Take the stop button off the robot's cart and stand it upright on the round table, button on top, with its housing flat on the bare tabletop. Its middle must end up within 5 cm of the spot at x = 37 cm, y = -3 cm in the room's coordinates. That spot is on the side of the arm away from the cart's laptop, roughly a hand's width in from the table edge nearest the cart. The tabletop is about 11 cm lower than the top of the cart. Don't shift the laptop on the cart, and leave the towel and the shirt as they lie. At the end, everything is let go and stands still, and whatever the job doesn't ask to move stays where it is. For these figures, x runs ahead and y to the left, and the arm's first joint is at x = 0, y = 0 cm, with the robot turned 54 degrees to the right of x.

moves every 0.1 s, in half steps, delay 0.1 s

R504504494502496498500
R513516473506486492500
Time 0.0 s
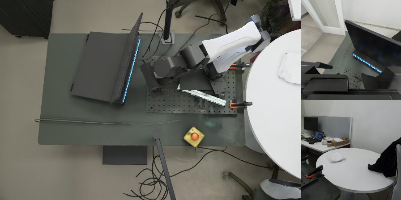C578 R497732307431567474464500593074

R529532446513472485500
R552554415525456475500
R579582398536440462500
R605600397548430455500
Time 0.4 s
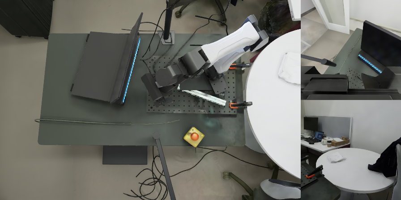C578 R500732299435569468454498589074

R629604405556422455500
R650600416560416457500
R661592434564412461500
R662584454564412465500
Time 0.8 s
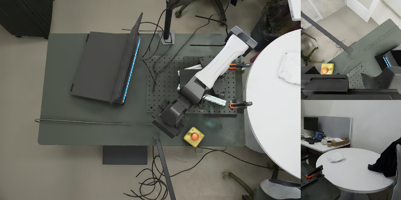C578 R520747276468588466418492556074

R657574474564416469500
R642564495561424473500
R621550510555434479500
R593538519547448484500
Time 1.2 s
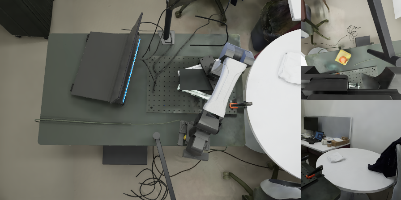C578 R544757267492598484401494512074

R561526523535464488500
R531516522524480493500
R513510521518490495500
R503508518514496495500
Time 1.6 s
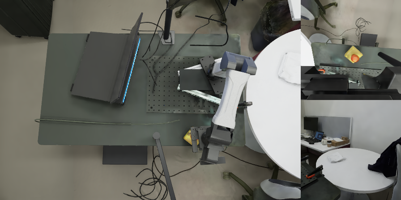C578 R554760268498600496400498492074

R503510514512498495500
R503512514510498497500
R503514514510500497500
R503512512510500497500
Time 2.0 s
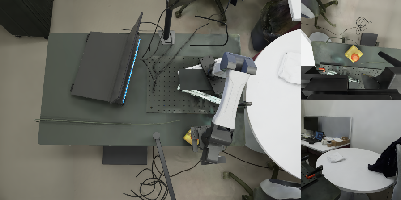C578 R555760268499600497400499491074

R503510510508500498500
R500506508
hold
hold
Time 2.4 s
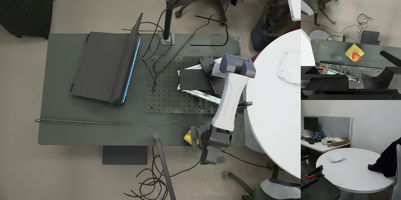C578 R555761269500600501400500491074

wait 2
R494510492
R487520485
R481538473
R474552461
R474562457
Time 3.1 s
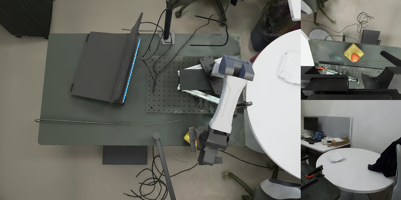C578 R553764269501600504400501492074

R476566459494498500500
R484562465492498502500
R491562474492498502500
R495556486
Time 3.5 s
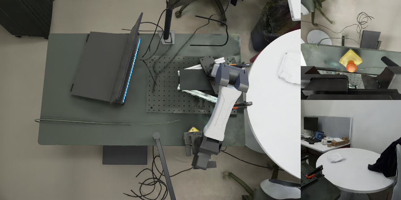C578 R550773265501600503400501491074

R497550490
R497538488496500500494
R497530490496500500494
R498524492498500500486
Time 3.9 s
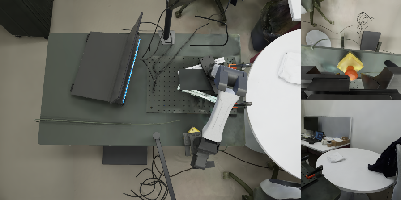C578 R550780264500600502400501491067

R500520496498500500493
R500516498500500500460
R500514500500500500460
R500512500500500500460
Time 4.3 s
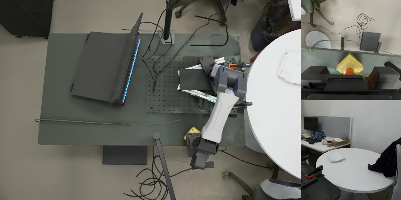C578 R550781263500600501400500491042

R500512500500500500463
R500512500500500500463
R500510500500500500463
R500500500
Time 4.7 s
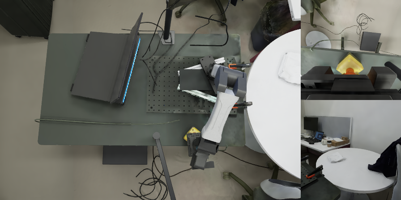C578 R550781263500600501400501491037

R500492500
R504472498
R506450498
R516430493500496500490
R521412487498494500490
R525416485496494502490
R529424488496492502490
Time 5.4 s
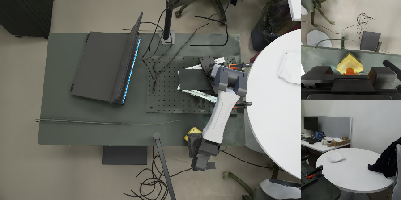C578 R550777263501600502400501491037

R524440497
R514448501
R506452500
R504454496492502502490
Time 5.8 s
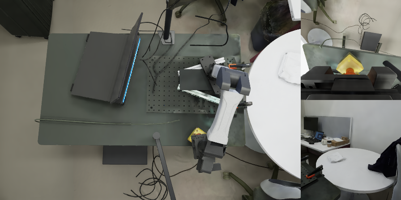C578 R554773262502600504401502486037

R504454492492502502490
R504454492492502502490
R502458492490502503490
R504470496492500502490
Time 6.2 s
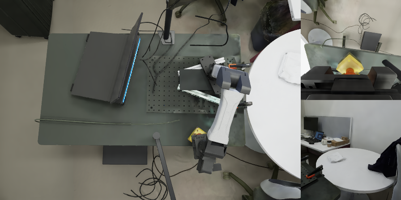C578 R554771262502600504401502487037

R504486500
hold
R500508500
R498508498
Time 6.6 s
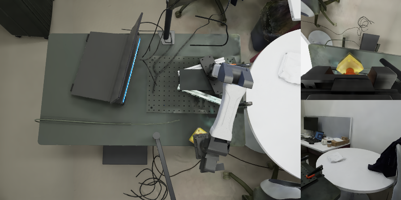C578 R554767261501600500401501487037

R498508498
R498508498
R498508500
R498506500
R498506500
R498506500
R498506500
R498506500
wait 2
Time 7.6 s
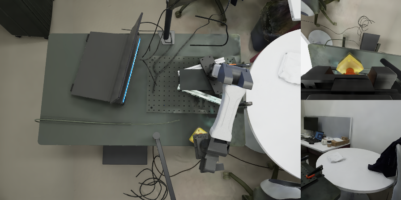C578 R554767262501600501401501487037

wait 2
R514498499500496500490
R530496496500492500490
R556494495502486500490
R578492496500480500490
R590490499500478500490
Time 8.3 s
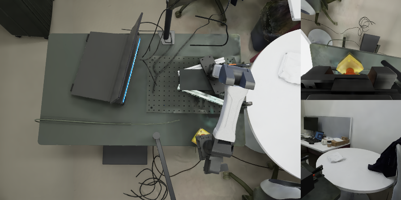C578 R557767261500600501401500483037

R590488503500480500490
R587486510502482500490
R583484512500482500490
R583484514500482500490
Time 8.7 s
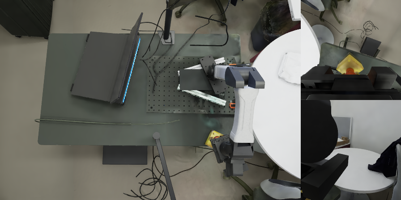C578 R572767258500600501405500469037

R585482516500482500490
R585482518500482500490
R583482518500482498490
R581484518498482498490
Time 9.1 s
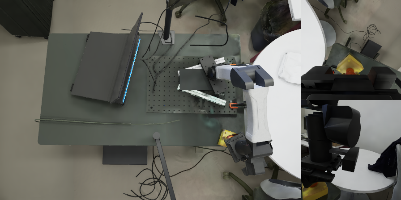C578 R588767260500600502410501456037

R581484518498482498490
R583486520498480498490
R585488522498480498490
R585492524498482498490
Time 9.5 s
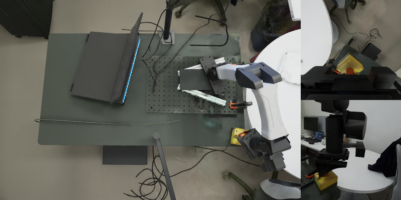C578 R601766262500600501417500445037

R582496528500482500490
R580502530502482500490
R578504532502482500490
R576508534502482500490
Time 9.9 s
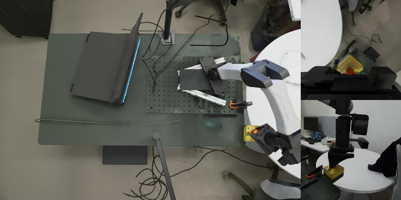C578 R615766266500600500425500434037

R576508536500482500490
R576508538500484500490
R576510540500484500490
R574512542500484498490
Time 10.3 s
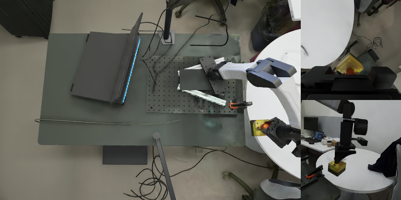C578 R626768272499600502432500426037

R572514542500484498490
R568516547500484498490
R569518549500484498490
R567522551500484498490
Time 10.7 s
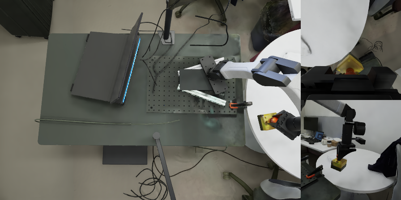C578 R637771280498600502441500419037

R565524551500484498490
R563528553498484498490
R561530553498484496490
R557534555498486496490
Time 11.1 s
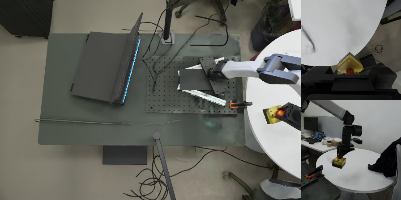C578 R647775288497600502451500413037

R551540557500486498490
R543550558500486500490
R535558558502488502490
R527568557502488502490
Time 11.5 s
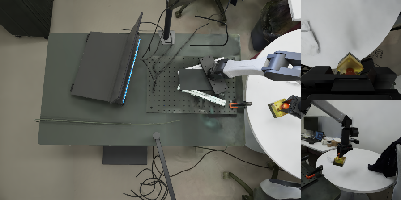C578 R657781298500600500461500408037

R521574555502490502490
R512578545502492502490
R510576538
R507560526500498500490
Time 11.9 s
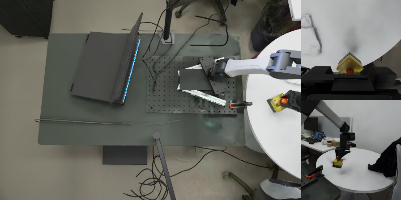C578 R661790305498600500467500405037

R505552516
R501544512
R499542510
R493536510
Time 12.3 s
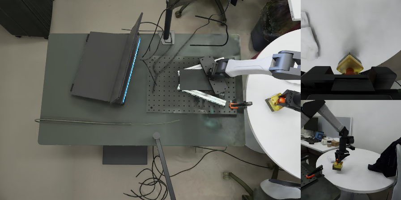C578 R663798308499600500469500405037

R491532510
R491528510502500502490
R491526510
R489526511
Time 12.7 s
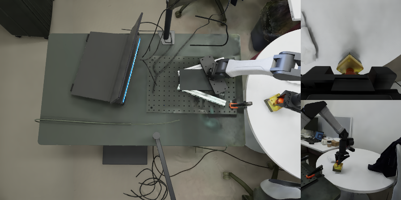C578 R663802308500600500468500405037

R489526511
R487526511
R487522511
R487516511
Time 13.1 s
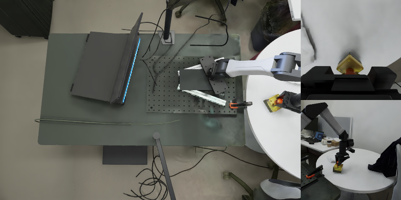C578 R664805308501600500468500405037

R487510511
R487508511
R485508511
R485508513
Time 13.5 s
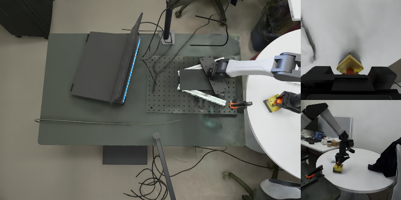C578 R664806308501600500468500405037

R487508511
R492504508
R498500504
hold
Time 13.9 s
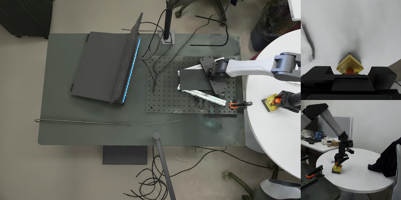C578 R662807309499600500469500405037

hold
R498504502
R498510500
R498510500500500502522
R500508500500498500522
R500506500500498500521
R500506500
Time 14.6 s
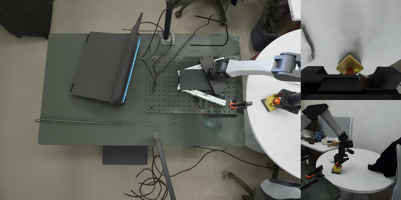C578 R662807309498600500468500405057

R500506500
R500506500
R500506500
R502506500
R500490500500500500517
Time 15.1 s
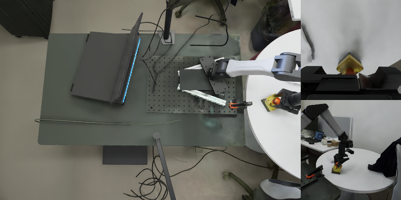C578 R662807309499600500468500405057

R500472500500500500517
R500444500500500500509
R502418500
R510398497
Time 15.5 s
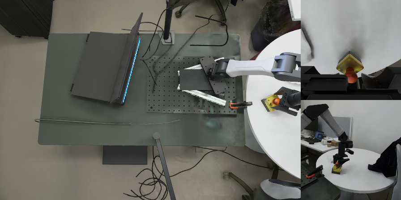C578 R661807309497600501469500405075

R520382493497500490500
R524392491495500488500
R518410493497500490500
R510438495498500494500
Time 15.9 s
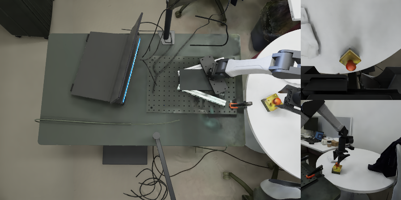C578 R661796309497600501469500405074

R506456498
R508462496
R514464495498500492500
R516464493497500490500
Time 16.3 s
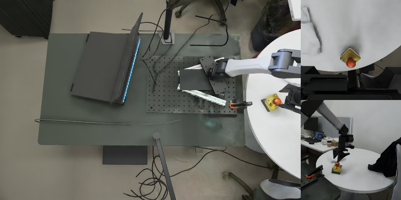C578 R660794310495600502469500405074

R518466493497500490500
R514474495498500492500
R508486498
hold
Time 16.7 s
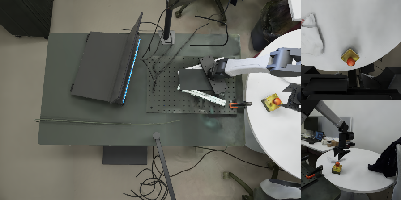C578 R662789309499600500469500405074

R496506500
R496506500
R496506500
R498506500
R498506500
R498506500
R498506500
R498506500
R498506500
R498506500
R498506500
R498506502
R498506502
R498506500
R498504500
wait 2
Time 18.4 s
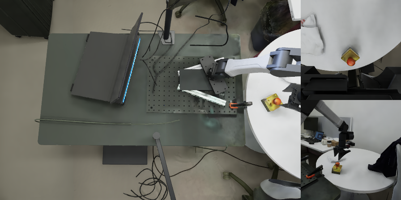C578 R662789309499600500469500405074

hold
hold
hold
hold
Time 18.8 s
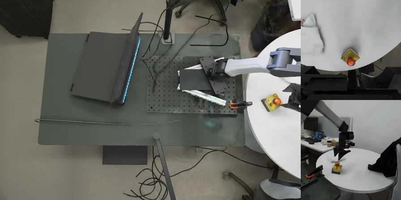C578 R662789309498600500469500405074

done
